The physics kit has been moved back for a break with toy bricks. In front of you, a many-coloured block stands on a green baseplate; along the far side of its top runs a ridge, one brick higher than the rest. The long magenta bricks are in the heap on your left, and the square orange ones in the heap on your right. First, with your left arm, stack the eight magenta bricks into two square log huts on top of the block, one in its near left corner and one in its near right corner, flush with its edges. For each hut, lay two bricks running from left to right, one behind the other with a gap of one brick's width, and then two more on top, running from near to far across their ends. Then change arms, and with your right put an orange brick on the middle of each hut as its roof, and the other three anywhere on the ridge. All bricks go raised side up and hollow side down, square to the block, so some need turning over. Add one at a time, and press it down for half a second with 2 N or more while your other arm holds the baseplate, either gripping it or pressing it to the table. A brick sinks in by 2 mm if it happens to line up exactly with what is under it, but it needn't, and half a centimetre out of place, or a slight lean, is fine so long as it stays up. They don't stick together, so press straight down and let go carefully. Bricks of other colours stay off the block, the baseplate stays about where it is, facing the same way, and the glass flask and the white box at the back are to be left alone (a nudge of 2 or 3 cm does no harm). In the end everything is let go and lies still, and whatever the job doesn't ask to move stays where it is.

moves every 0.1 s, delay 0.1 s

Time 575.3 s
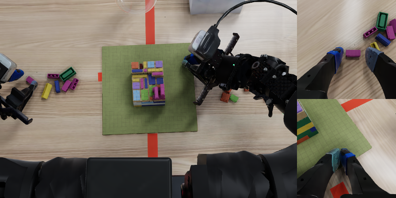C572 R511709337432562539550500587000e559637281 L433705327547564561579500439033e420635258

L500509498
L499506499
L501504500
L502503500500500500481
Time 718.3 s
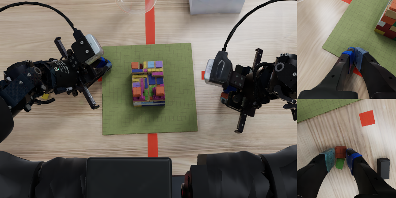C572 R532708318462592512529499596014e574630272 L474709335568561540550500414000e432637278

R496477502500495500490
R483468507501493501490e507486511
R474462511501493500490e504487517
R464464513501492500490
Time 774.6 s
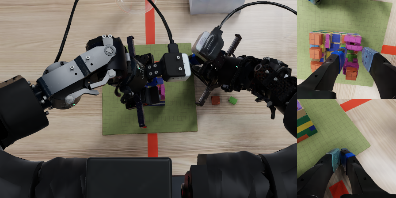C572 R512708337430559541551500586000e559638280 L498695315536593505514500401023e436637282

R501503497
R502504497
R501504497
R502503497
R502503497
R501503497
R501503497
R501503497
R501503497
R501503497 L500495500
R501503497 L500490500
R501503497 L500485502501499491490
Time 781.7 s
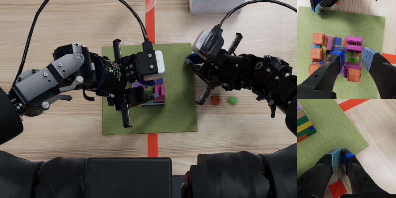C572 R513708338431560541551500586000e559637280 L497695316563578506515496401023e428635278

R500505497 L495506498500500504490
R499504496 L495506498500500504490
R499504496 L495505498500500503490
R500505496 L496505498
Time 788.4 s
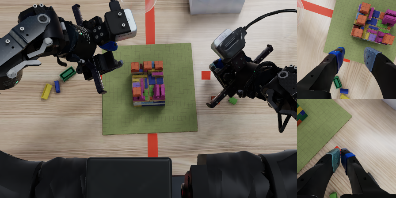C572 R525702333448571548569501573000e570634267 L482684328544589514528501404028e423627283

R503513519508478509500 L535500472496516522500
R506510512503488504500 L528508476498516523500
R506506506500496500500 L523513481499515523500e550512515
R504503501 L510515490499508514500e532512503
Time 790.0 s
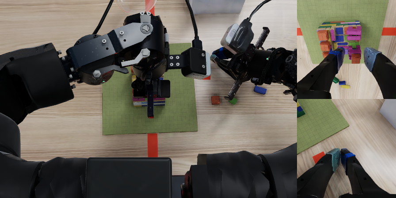C572 R526705339432561539550500587000e564635280 L497688317508600500501500400028e444632293

L500506499500498500500
L500513499499496501500
L499515499499497501500
L501512500
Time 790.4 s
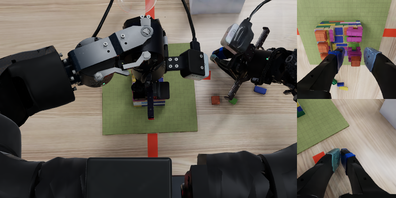C572 R526705339432561539550500587000e564635280 L497692317507600500504500400028e445633293

L500509500e504508492
L501507499e504509492
L502504499
L501501501
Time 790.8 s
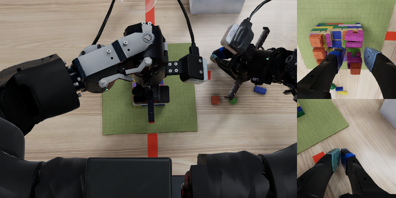C572 R526705339432561539550500587000e564635280 L496696316507600500504499400028e446635291

L501500501500500500485
L502499501500500500485
L502499501500500499491
L502499501500500499492
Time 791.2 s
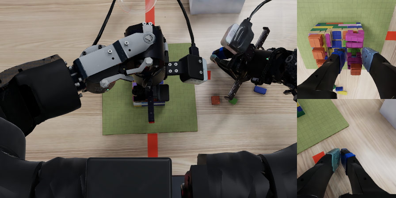C572 R526705339432561539550500587000e564635280 L496696316506600500504499400022e447635290

L502499501500500499492
L501499500500500500492
hold
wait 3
L500500500500500500514
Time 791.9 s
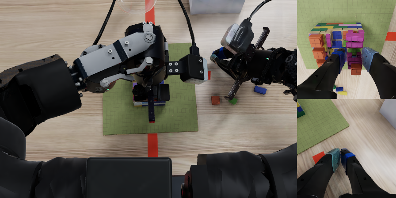C572 R526705339432561539550500587000e564635280 L497696316506600500504499400022e447635290

L500500500500500500508
hold
hold
hold
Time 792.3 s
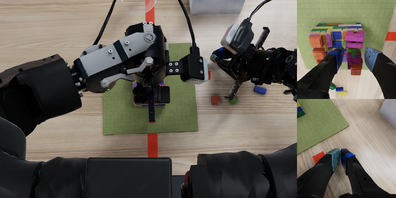C572 R526705339432561539550500587000e564635280 L497696316506600500504499400030e447635290

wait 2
L500499500
L500497500
L500498500
hold
L499499501500499500484
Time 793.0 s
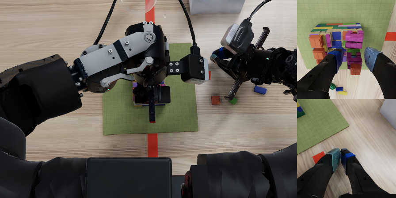C572 R526705339432561539550500587000e564635280 L497695316506600500504499400030e447635290

L499499501500499500484
L499499501500500500490
L499500500500500500492
L500500500500500500492
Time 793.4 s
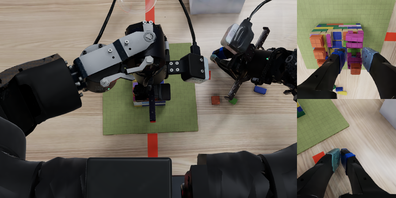C572 R526705339432561539550500587000e564635280 L497695316507600500504499400022e446635291

L499500500500500500492
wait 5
L500495500
L501490500
L501487501501500491490
L501488501501499482490
L497490499501498479490
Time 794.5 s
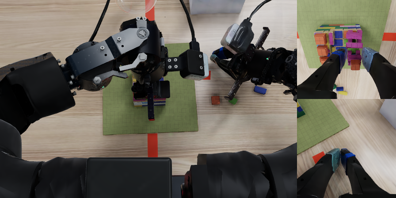C572 R526705339432561539550500587000e564635280 L497691317515599501504500400022e443635290

L498491497500499479490
L498498497500500479490
Re502496505 L496505498501499479490
R492495499e506495501 L495511497500499489490
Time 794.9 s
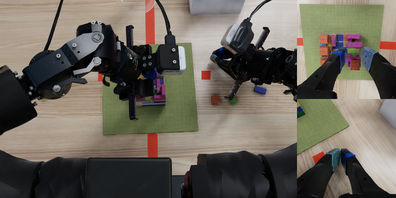C572 R526705339432561539550501586000e564634280 L497689316545589503505500400022e432634283

R486490498 L496511498
R476492497 L501505500e499496505
R473499494 L503502498e499495505
R474508493
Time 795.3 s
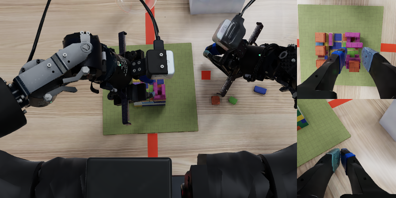C572 R521702340433562540550498587000e566633280 L496691316550586503506500400022e429634281

R473511494 L499502500
R481513494
R491513494
R497509496
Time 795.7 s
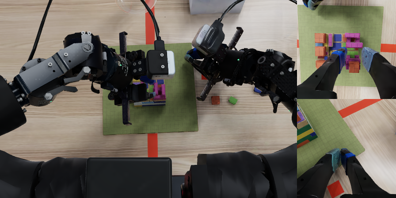C572 R513705339431561540550499587000e562636280 L496691316550587503506500400022e429633281

R497505496
R498503497
R498502497
R498502496
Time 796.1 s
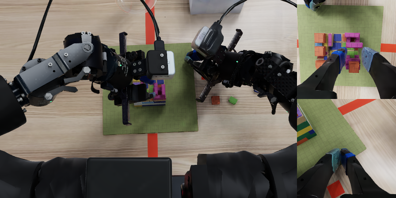C572 R513706339432561540550499586000e561636280 L496692316550587503506500400022e429633281

R497502497
R499502498
R498501498
hold
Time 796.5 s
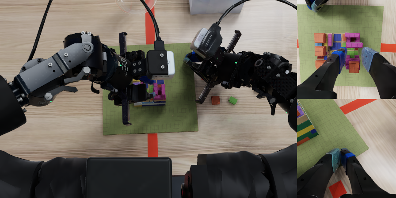C572 R512707338432561540550499587000e561636280 L496692316550587503506500400022e429633281

hold
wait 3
L500502499
L501503499498500501490
L501506499
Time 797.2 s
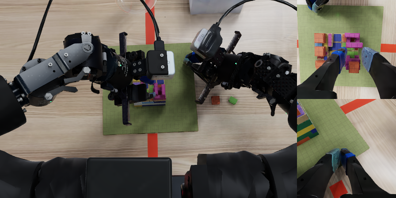C572 R512707338432561540550500587000e561636280 L496692316550587503506500400022e429633282

L502508500
L501508499
L501507499
L501504498
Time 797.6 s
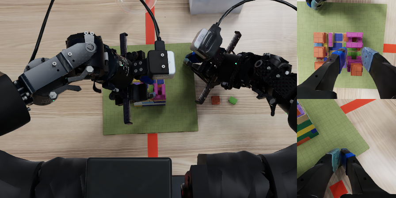C572 R512707338432561540550500587000e561636280 L496694316549587502507499400022e430634282

L501502498
L501501498
L501501498
L501501498
L501500498
L501500498
